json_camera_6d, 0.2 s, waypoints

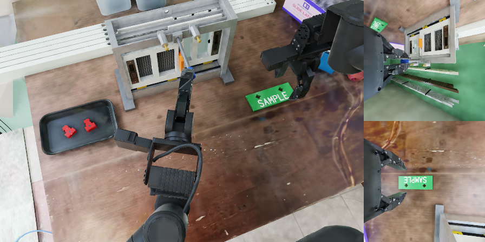R 309 -106 873, -1 45 89, -34 -84 42, 78. L 13 -103 662, 14 -89 44, 0 -45 -89, 16. Camera 783, 0 -45 -89
{"right": {"position": [0.309, -0.106, 0.873], "rotation": [-0.940, 0.301, -0.159, -0.340, -0.839, 0.424], "gripper": 0.078}, "left": {"position": [0.013, -0.103, 0.662], "rotation": [-0.991, -0.119, 0.064, -0.004, -0.449, -0.893], "gripper": 0.016}}

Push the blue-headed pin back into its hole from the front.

{"right": {"position": [0.309, -0.106, 0.873], "rotation": [-0.940, 0.301, -0.159, -0.340, -0.840, 0.424], "gripper": 0.078}, "left": {"position": [0.005, -0.126, 0.673], "rotation": [-0.991, -0.118, 0.064, -0.004, -0.451, -0.892], "gripper": 0.000}}
